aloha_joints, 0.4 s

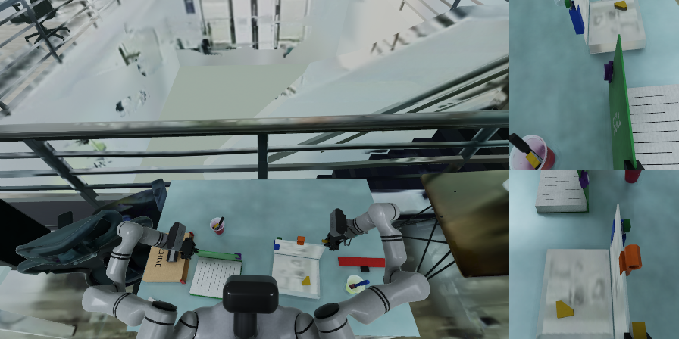R joints 33 57 -87 -73 -83 -106 110, 325 -316 237, 5 38 -93, 99 -13 0, 14. L joints -20 -71 80 92 86 100 -103, 302 246 195, 10 -51 -86, -98 10 -17, 3. Camera -72 -48 1233, 62 4 -78, 2 -100 -3
[-0.348, -1.240, 1.389, 1.606, 1.498, 1.740, -1.792, 0.05, 0.584, 1.001, -1.517, -1.265, -1.443, -1.856, 1.911, 0.21]

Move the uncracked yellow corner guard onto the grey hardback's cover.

[-0.348, -1.240, 1.389, 1.606, 1.498, 1.740, -1.792, 0.00, 0.575, 1.022, -1.527, -1.289, -1.457, -1.835, 1.922, 0.00]
